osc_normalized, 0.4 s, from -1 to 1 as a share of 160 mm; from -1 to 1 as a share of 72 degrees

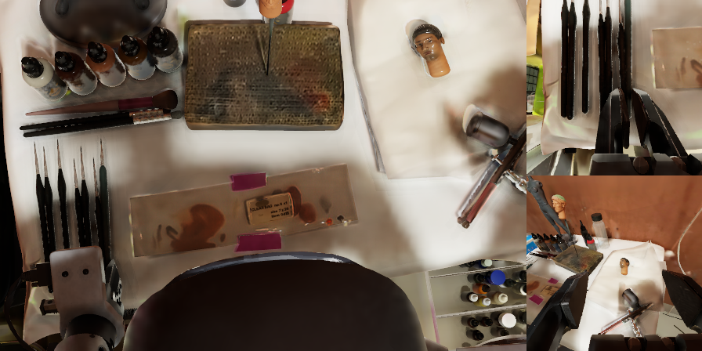R 170 -281 198, 88 39 -28, 38 -92 -8, 80. L 123 191 11, 64 2 -77, 1 -100 -2, 10. Camera 92 11 719, 16 -2 -99, -11 -99 0

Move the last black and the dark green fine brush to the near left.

[0.000, 0.000, 0.000, 0.000, 0.000, 0.000, -1.00, 0.001, -0.002, 0.001, -0.004, -0.003, 0.003, 0.38]
